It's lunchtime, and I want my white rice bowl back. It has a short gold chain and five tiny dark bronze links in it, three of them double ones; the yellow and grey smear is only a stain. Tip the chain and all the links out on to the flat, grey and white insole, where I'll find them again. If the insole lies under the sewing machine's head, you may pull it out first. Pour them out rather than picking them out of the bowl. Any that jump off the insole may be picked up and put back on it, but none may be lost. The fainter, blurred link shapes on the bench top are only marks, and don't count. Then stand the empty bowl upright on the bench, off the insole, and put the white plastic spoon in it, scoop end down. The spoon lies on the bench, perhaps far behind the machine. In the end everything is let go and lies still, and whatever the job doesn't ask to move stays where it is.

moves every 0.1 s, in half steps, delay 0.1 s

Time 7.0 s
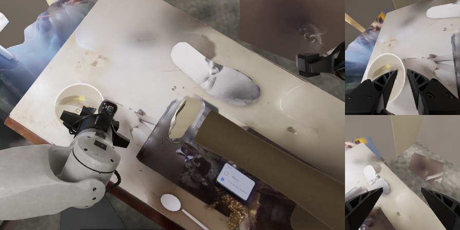C574 R577665334487583554597501523089e618594230 L461703314492579561588534467032e396621255

L500510500
L500506498
L501502496
L501502496
L501502496
hold
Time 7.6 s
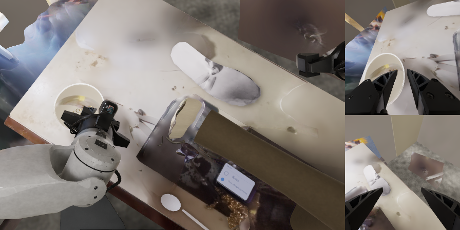C574 R577665334487583554597501523089e618594230 L461704314492579560588534467032e396621255

hold
hold
L500500500500500500468
L500500500500500500468
L500500500500500500482
hold
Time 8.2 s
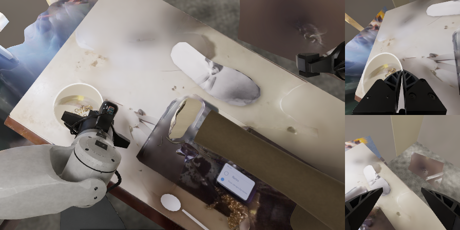C574 R577665334487583554597501523089e618594230 L461704313492579560588534467005e396621255

hold
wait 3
L503474506498498498496
L506450511497496496496
L519448539496492491496
L526466554491488485496
